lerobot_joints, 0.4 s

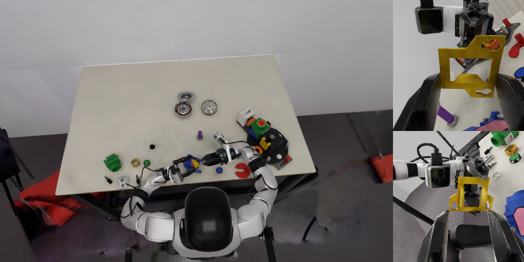R joints -53 -42 43 27 64 38 79, 272 -20 137, -21 97 -8, 75 10 -66, 41. L joints -23 44 -41 21 -6 -57 -15, 273 30 120, 36 -93 11, -64 -33 -69, 50. Camera -100 35 1049, 49 -3 -87, -5 -100 0
{"right_j1.pos": -52.5, "right_j2.pos": -41.7, "right_j3.pos": 43.2, "right_j4.pos": 27.1, "right_j5.pos": 63.9, "right_j6.pos": 37.9, "right_j7.pos": 78.6, "right_grip.pos": 50, "left_j1.pos": -22.6, "left_j2.pos": 44.0, "left_j3.pos": -40.7, "left_j4.pos": 21.0, "left_j5.pos": -5.8, "left_j6.pos": -57.5, "left_j7.pos": -15.2, "left_grip.pos": 60}

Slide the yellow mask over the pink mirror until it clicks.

{"right_j1.pos": -53.6, "right_j2.pos": -42.7, "right_j3.pos": 46.3, "right_j4.pos": 27.5, "right_j5.pos": 66.7, "right_j6.pos": 36.2, "right_j7.pos": 78.1, "right_grip.pos": 49, "left_j1.pos": -24.6, "left_j2.pos": 38.0, "left_j3.pos": -38.9, "left_j4.pos": 30.5, "left_j5.pos": -1.0, "left_j6.pos": -68.0, "left_j7.pos": -12.7, "left_grip.pos": 43}
